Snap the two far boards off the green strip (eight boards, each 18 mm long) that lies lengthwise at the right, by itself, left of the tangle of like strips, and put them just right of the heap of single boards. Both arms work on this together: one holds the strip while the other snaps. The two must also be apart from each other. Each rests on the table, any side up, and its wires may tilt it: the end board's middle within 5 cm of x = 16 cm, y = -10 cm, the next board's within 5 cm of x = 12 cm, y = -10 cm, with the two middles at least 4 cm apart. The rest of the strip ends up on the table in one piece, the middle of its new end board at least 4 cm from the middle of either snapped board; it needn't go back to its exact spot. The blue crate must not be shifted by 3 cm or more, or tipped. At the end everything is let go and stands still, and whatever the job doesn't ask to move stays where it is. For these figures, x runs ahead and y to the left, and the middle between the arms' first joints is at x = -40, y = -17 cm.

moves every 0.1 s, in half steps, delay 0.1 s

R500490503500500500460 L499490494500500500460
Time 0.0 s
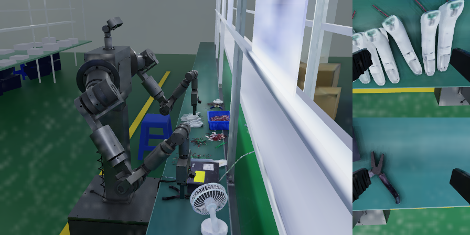C520 R508703558501600499485499401096e454685557 L537700826502600499487500401096e486686835

R501482506500500500460 L499480489500500500460
R502478507500500500460 L500478484500500500460
R501478508500500500472 L500478484500500500470
R502478507500500500491 L498476486500500500488
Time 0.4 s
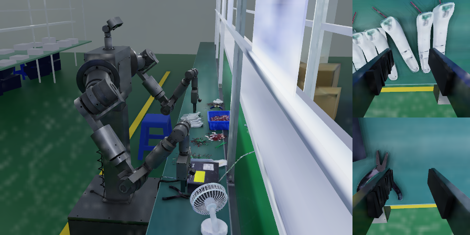C520 R508700559500600499485500401038e456684558 L537696824502600499487500401038e489685832

R502478507 L498476486
R502478507e514488486 L500476484
R502478507e514486483 L500478484
R501478506 L500478484
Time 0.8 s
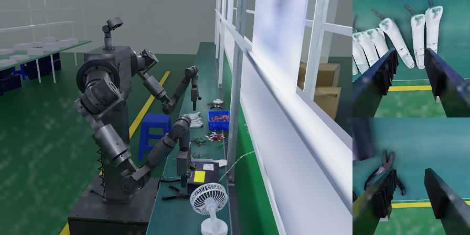C520 R508695561500600500485500401033e460682557 L536691821502600499487500401031e493682828

R502478507 L498476486e517488491
R502478507 L498476486e518488494
R502478507 L500476487
R502488504e509492489 L499488492
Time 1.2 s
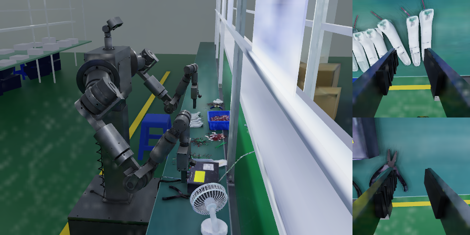C520 R508690562500600500485500401033e463679556 L536686818502600499487499401031e496680827

Re500496487
hold
hold
hold
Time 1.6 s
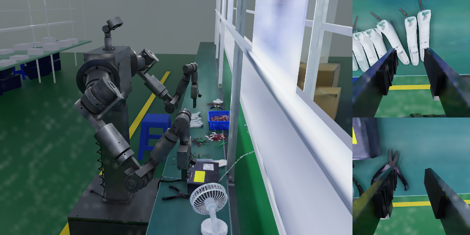C520 R509689563500600499485500401033e465678555 L536685817502600499487500401031e497679829

R507502508e502500507
R524512534504502501500e511502524
R548524568509504502500e521502550
R566532603509506505500e532498576
R577538638509506505500e538494594
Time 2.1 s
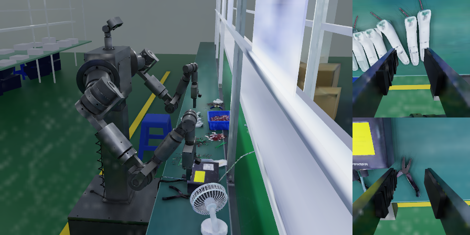C520 R516693573499600503482503402033e468678563 L536685817502600499487500401031e497679829

R582540667509506505500e540486611
R576540690506504505500e540478621
R567534706502504504500e537468627
R553528713497504500500e531460629
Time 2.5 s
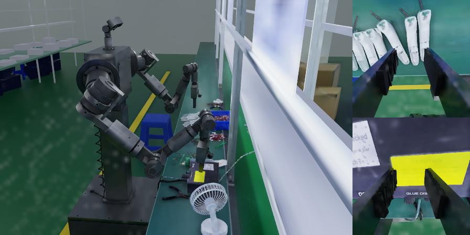C520 R534702610496600508476507403033e476675586 L536685817502600499487500401031e497679829

R539522712494502498500e522454627
R524516698492502494500e515450619
R512510678492502491500e507450607
R503508651492500491500e501452592
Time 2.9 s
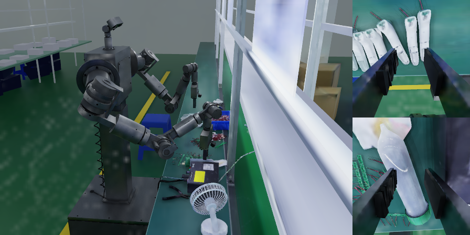C520 R542707653500600504473504404033e480665612 L536685817502600499487500401031e497679829

R498504618492500491500e497458574
R497500584493500492500e496468553
R497500549497500495500e496482530
R499500517e498494512
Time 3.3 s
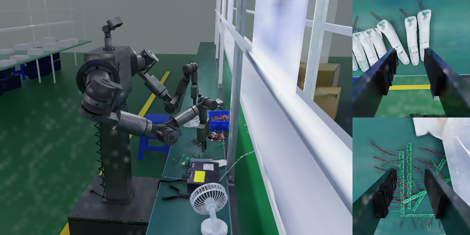C520 R542708676506600499472500404033e480657626 L536685817502600499487500401031e497679829

hold
hold
hold
hold
R508506496500500500481
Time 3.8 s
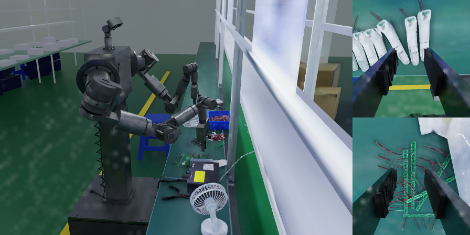C520 R542708677507600498472500404033e480657627 L536685817502600499487500401031e497679829

R518510494500500500481
R520514491500500500494
R520514491
R520516491
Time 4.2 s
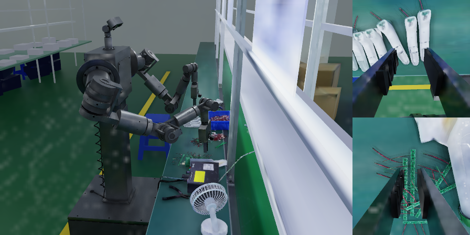C520 R545710675507600498472500404015e481656627 L536685817502600499487500401031e497679829

R520516491
R517518491
R516520492
R512522494
